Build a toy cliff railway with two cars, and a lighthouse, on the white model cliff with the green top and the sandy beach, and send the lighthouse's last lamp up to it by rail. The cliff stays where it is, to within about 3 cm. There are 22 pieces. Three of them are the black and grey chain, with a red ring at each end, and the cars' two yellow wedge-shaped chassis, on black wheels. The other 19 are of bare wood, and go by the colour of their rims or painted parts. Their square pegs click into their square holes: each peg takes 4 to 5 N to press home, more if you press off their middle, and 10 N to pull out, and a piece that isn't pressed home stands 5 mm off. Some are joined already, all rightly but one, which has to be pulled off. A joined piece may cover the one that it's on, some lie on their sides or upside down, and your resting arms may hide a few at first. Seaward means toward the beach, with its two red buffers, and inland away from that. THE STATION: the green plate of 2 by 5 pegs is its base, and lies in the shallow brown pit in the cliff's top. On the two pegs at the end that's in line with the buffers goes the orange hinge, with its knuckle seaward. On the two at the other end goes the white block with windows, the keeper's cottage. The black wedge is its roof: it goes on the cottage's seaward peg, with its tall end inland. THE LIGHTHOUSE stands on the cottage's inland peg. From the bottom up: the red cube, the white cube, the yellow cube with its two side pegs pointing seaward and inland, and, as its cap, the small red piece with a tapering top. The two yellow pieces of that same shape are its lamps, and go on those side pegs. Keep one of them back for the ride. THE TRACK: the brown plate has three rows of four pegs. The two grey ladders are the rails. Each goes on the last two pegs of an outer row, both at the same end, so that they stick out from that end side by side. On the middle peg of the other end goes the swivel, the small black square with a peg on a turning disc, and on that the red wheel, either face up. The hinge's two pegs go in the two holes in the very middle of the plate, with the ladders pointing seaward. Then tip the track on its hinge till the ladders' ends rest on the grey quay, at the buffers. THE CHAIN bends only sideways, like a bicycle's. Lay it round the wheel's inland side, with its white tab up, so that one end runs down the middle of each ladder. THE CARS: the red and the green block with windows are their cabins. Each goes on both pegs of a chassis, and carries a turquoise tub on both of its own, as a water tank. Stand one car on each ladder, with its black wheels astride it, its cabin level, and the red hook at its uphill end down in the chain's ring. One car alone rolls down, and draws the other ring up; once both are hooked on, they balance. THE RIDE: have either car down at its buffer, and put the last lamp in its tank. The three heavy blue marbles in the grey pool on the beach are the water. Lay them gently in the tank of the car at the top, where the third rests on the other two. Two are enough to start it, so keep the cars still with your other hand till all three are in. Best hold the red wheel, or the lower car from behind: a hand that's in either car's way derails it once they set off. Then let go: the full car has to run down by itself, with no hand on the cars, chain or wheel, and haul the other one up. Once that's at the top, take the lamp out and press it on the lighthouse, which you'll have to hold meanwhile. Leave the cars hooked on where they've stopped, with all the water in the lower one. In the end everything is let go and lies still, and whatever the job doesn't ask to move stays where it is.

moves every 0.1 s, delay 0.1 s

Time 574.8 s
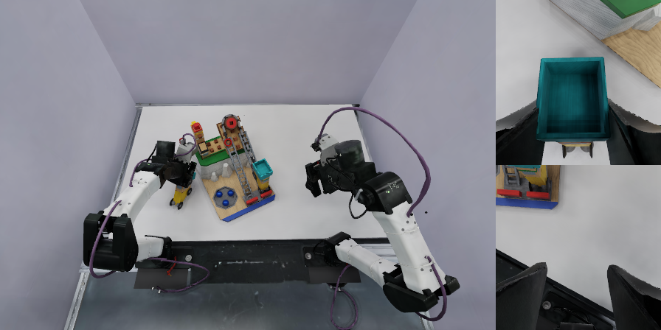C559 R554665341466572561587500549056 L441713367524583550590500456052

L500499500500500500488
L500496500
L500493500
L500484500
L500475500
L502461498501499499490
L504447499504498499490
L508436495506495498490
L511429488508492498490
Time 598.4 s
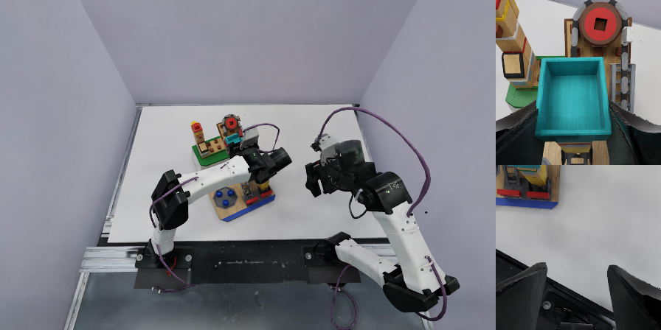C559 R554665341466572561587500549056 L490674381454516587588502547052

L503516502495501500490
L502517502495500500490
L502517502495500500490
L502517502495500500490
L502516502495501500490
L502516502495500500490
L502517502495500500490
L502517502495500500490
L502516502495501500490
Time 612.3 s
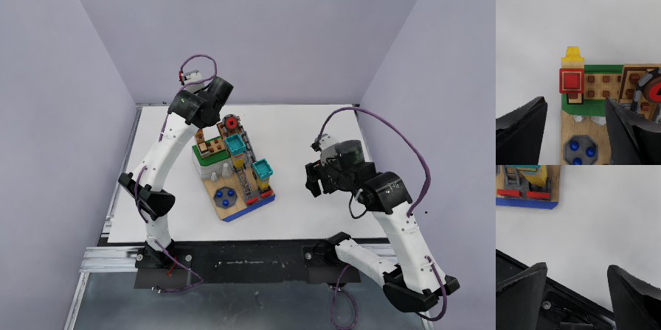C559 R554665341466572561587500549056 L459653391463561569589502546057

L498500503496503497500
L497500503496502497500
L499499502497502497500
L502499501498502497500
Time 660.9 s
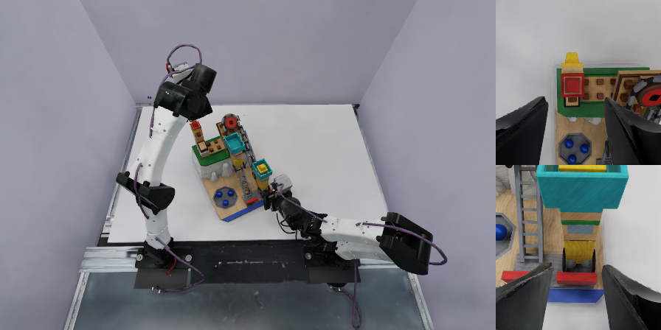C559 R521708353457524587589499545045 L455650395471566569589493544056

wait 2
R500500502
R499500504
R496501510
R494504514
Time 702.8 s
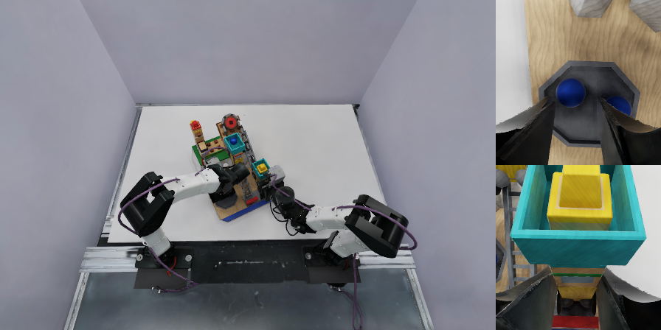C559 R516710364456521587589499545031 L474727356476587542587501549042

L496501502
L496501502
L496501502
L497501501
L498501501
hold
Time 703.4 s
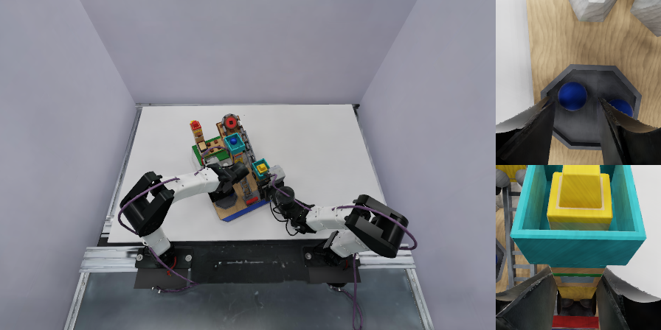C559 R516710364456521587589499545031 L473727356475587542587502549042

hold
hold
L500500500500500500471
L500500500500500500471
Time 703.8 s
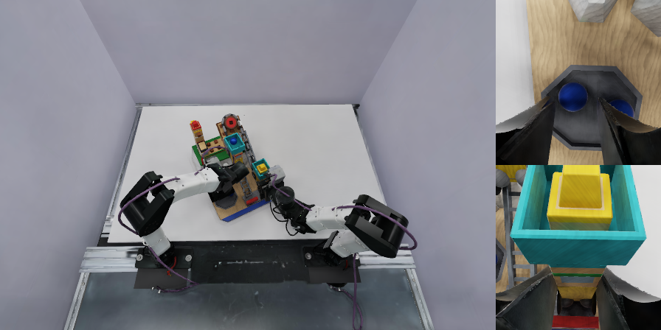C559 R516710364456521587589499545031 L473727356475587542587502548039

L500500500500499500478
L500500500500499499487
L500500500500500499487
L500500500500500500487
L500497500
L500494500
L500485500
L500476500
L499462500501500499490
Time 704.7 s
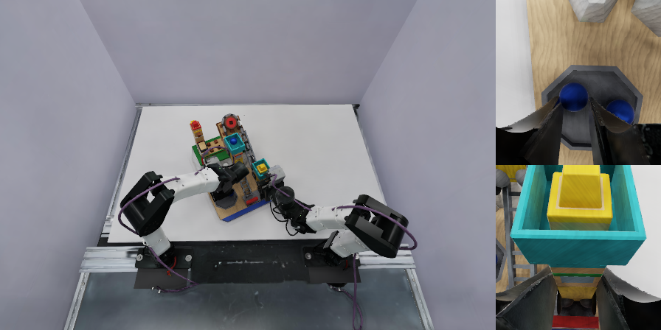C559 R516710364456521587589499545031 L473727356475587541588503548027

L499448502503500498490
L494434503505501497490
L488426503507501497490
L479421501508502498490
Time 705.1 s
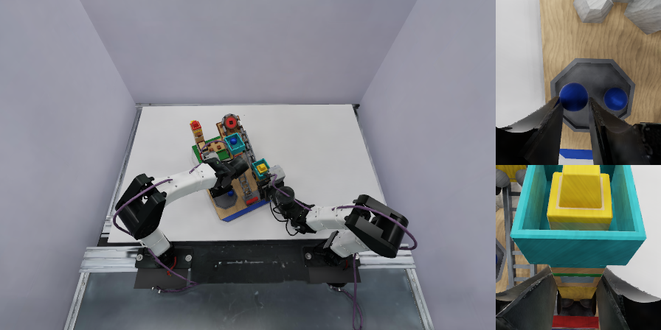C559 R516710364456521587589499545031 L472717357475587542588502548027

L472420500509503499490
L467419499510504500490
L465417500510504501490
L465417500511504501490
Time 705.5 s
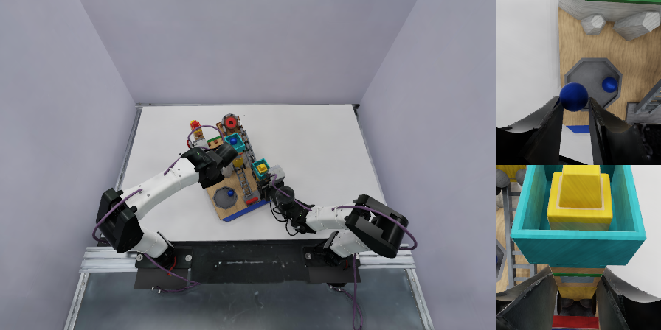C559 R516710364456521587589499545031 L466696358480585549589494546027

L465418499511504501490
L465422498510505501490
L464423497510505501490
L467427496510505501490
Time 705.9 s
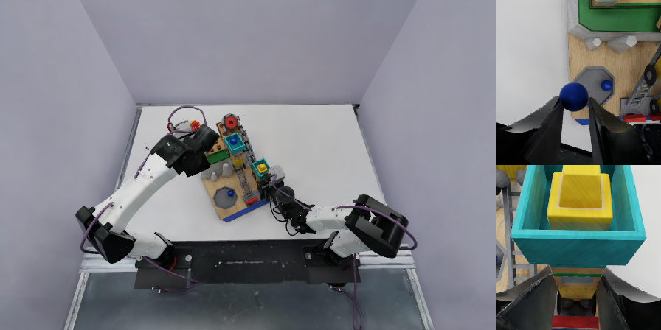C559 R516710364456521587589499545031 L459676359483581556589489543027

L471432495509506501490
L484444495506509501490
L495454498504511500490
L515473504501516501490
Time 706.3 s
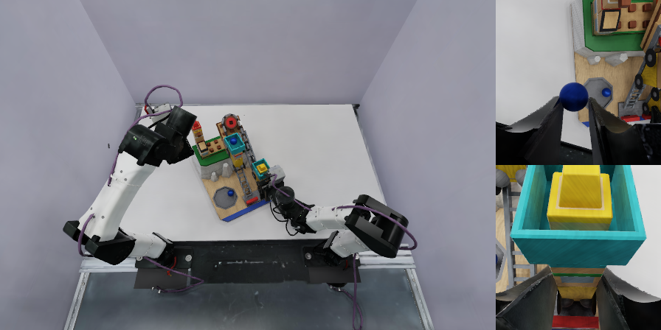C559 R516710364456521587589499545031 L450656360484575564591485540026

L531488509498520503490
L542499512496523503490
L549500513497524502490
L544497510499521500490
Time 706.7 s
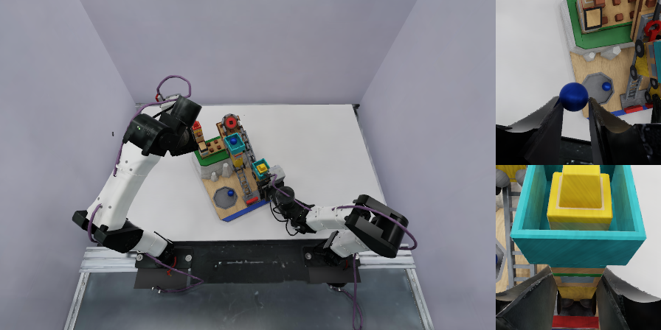C559 R516710364456521587589499545031 L456653364491577563597492524026

L544494511501521499490
L546492513502521499490
L544491514503519498490
L547493515503520498490
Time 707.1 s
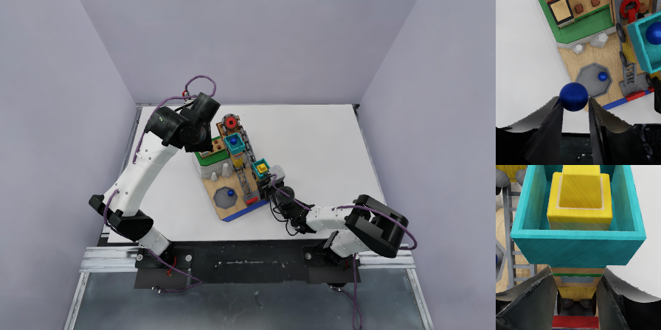C559 R516710364456521587589499545031 L467657367498581559600498506026

L544493513503519498490
L541490512504518497490
L535488510504514496490
L530487508504512496490
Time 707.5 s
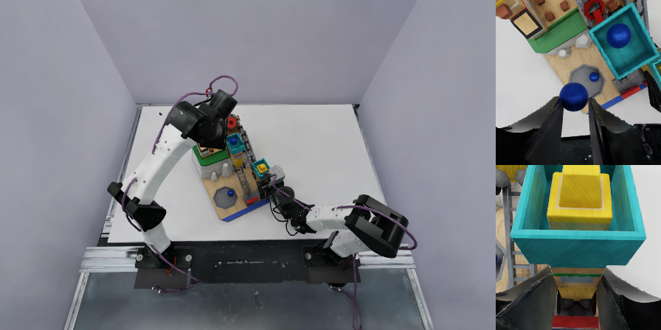C559 R516710364456521587589499545031 L477660371504583556600502490026

L526487506504511495490
L524487504504510496490
L521489502503509496490
L521487502504508495490
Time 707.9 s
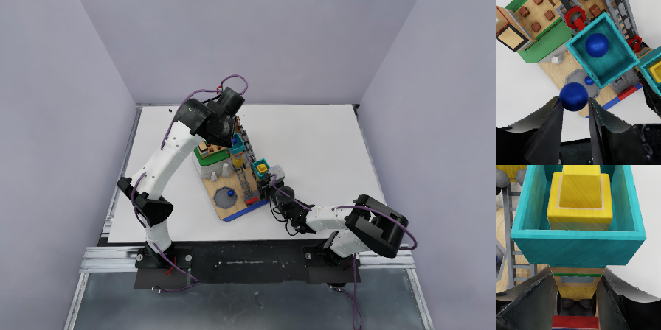C559 R516710364456521587589499545031 L482660373507583556598503482026

L519488501503507495490
L518488501503507495490
L519487501503507495490
L517488500503506496490
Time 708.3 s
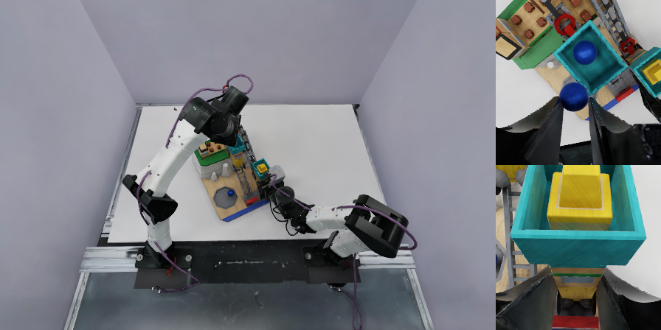C559 R516710364456521587589499545031 L485661375510583555598503478026

L514488498503505496490
L511488496503504496490
L509487496503504495490
L508487496503503495490
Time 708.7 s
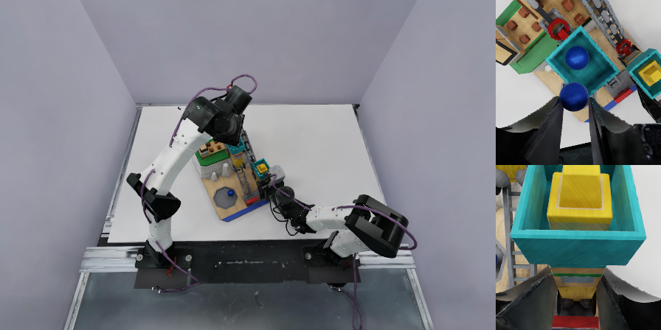C559 R516710364456521587589499545031 L487661375511583555597504476026

L508487496503503495490
L508487496503503495490
L508487496503503495490
L508487496503502495490
L508487496503502495490
L508487496503502495490
L508487496503502495490
L508487496503502495490
L507487497503502495490
L505488498502501495490
